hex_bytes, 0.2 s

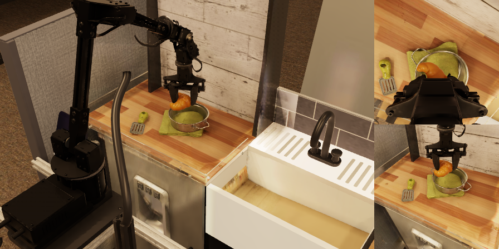R -13 599 953, 2 100 2, 98 -1 -18, 33. Camera 673, -1 58 82, 100 1 0

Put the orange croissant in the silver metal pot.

7DE86D8897FA804874FFF
